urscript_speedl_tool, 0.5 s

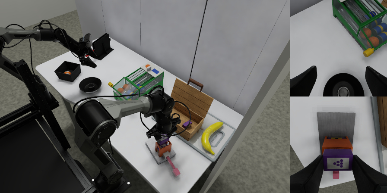R 76 710 445, 3 100 2, 88 -3 48, 43. L -269 645 875, 64 77 9, 14 0 -99, 80. Camera 836, 0 73 69, 100 0 0

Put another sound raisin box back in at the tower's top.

speedl(in_tool([-0.018, 0.000, 0.007, 0.06, -0.01, 0.01]), a=5) # right
rq_move(155) # right
speedl(in_tool([0.000, 0.000, 0.000, 0.00, 0.00, 0.00]), a=5) # left
rq_move(51) # left
